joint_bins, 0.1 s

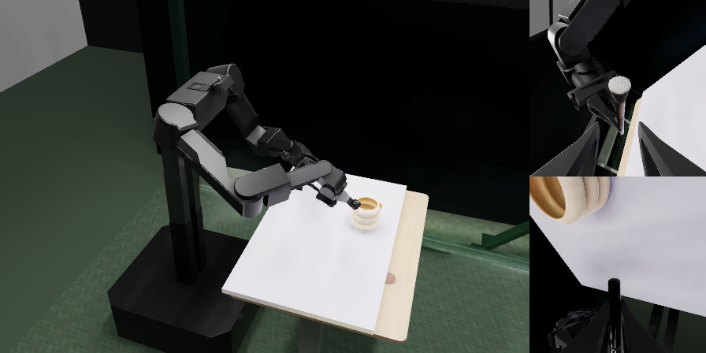R joints -71 22 71 -72 -118 -58 69, 628 -58 174, -17 54 -82, -31 -82 -48, 10. L joints 18 -20 -29 105 -26 -28 14, 538 -5 203, 47 -88 8, -46 -32 -83, 38. Torso joints 100. Base. Camera 917 -1472 1242, -29 77 -56, 94 35 0

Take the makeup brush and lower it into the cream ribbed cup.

128 128 128 128 128 128 128 0 129 129 127 127 126 128 127 95 128 128 128 128
